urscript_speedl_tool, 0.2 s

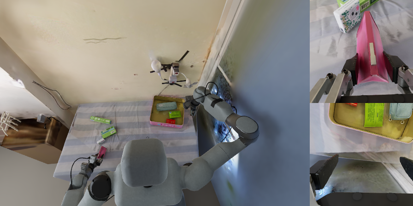R 267 1164 662, -2 98 21, -11 -21 97, 100. L -452 1338 351, 16 65 75, 98 0 -21, 37. Camera 1357, -1 85 53, 100 1 0

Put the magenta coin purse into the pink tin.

speedl(in_tool([0.000, 0.000, 0.000, 0.00, 0.00, 0.00]), a=5) # right
rq_move(0) # right
speedl(in_tool([0.092, -0.001, -0.076, 0.00, 0.00, 0.00]), a=5) # left
rq_move(255) # left
